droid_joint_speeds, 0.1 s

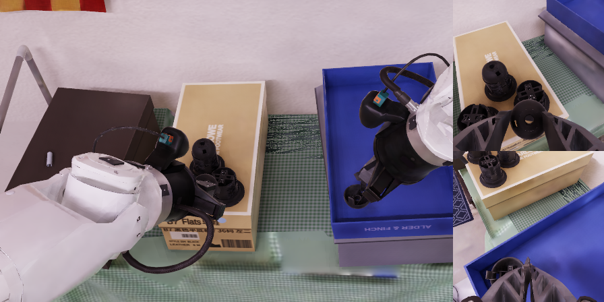R joints 31 -66 -38 -72 97 39 35, 550 -14 186, 23 50 -84, 87 -49 -5, 1. L joints -58 -46 68 -106 -127 21 7, 541 208 181, 64 -24 -73, -40 -92 -5, 34. Camera -2 3 957, 61 18 -78, 11 -98 -14

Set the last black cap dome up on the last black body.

[0.00, 0.00, 0.00, 0.00, 0.00, 0.00, 0.00, 1.00, 0.27, -0.23, -0.18, 0.20, -0.26, -0.16, 0.22, 0.73]
